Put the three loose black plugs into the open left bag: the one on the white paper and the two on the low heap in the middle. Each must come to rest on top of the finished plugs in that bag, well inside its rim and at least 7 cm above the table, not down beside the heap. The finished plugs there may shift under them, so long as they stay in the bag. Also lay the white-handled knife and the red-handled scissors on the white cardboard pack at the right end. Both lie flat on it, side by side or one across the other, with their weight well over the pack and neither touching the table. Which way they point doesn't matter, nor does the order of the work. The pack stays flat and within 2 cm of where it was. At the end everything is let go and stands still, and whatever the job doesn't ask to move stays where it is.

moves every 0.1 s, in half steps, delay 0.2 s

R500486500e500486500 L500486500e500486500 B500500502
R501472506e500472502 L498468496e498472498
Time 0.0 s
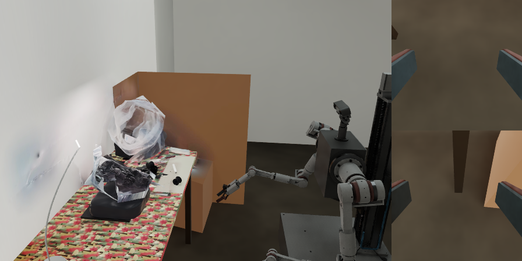C520 R536824779427568507511502599079e682781769 L530835577428569506508499600078e675784558 E500521

R501464506e500464502 L498460496e498464498
R500464504e500464500 L498462498e498464498
R500464504e500464500 L498462498e498464498
R500464504e500464502 L498462498e498464498
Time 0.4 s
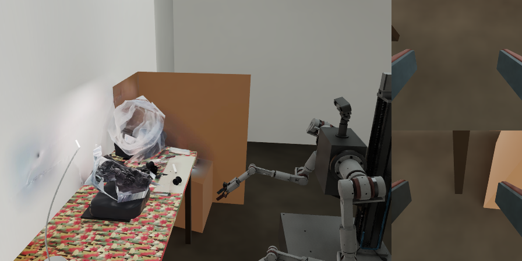C520 R536819779427568507511502599079e682777769 L530830577428569506508499600078e675779558 E500521

R500464504e500466502 L498462498e498466498
R501464506e500466500 L498462498e498466498
R500464504e500464500 L498464498e500464500
R500464504e500464502 L498464498e500464500
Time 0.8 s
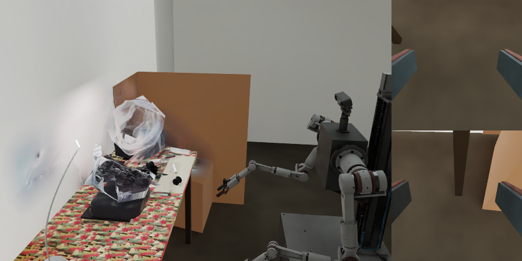C520 R536812779427568507511502599079e682770769 L530823577428569506508499600078e675772558 E500521

R500464504e500464502 L500464500e500464498
R500466504e500464500 L500462500e500464498
R500466504e500466500 L500462500e500466500
R500464504e500466502 L498464498e500466500
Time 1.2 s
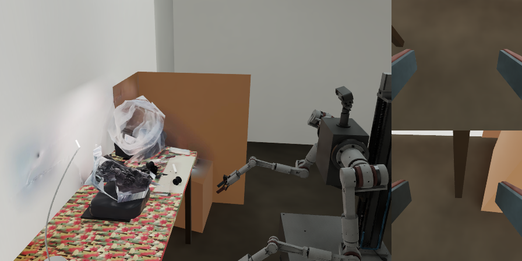C520 R536804779427568507511502599079e682762769 L530815577428569506508499600078e675764558 E500521

R500464504e500464502 L498464498e500464498
R501464506e500464500 L498462498e500464498
R500464504e500464500 L500464498e500464500
R500464504e500464502 L500464500e500464500
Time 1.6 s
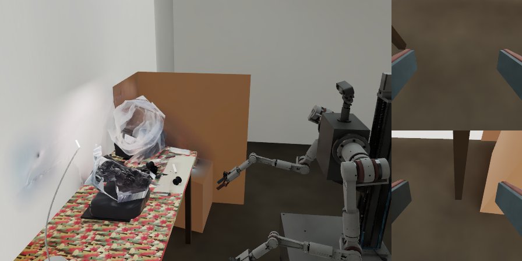C520 R536798779427568507511502599079e682756769 L530809577428569506508499600078e675758558 E500521

R500464504e500464502 L500464500e500464498
R500464504e500466500 L498462498e500466498
R500466504e500466500 L498462498e498466500
R500466502e500464502 L498464500e500464500
